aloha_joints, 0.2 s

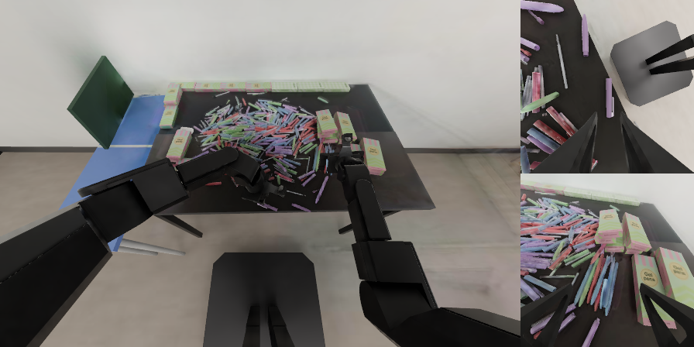R joints -5 8 0 -86 0 -1 35, 600 -271 103, 82 -10 -56, -2 -99 14, 99. L joints 39 -20 -70 78 28 -58 -51, 435 11 65, -13 -31 -94, -92 40 0, 33. Torso joints 20. Base. Camera 217 25 626, 50 0 -87, 0 -100 0
[0.685, -0.342, -1.214, 1.370, 0.482, -1.013, -0.894, 0.33, -0.086, 0.138, -0.004, -1.499, 0.002, -0.009, 0.618, 0.99, 0.020, 0.000, 0.000, 0.000]

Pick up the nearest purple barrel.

[0.681, -0.331, -1.217, 1.355, 0.462, -1.010, -0.879, 0.34, -0.086, 0.138, -0.004, -1.499, 0.002, -0.009, 0.618, 0.99, 0.020, 0.000, 0.000, 0.000]
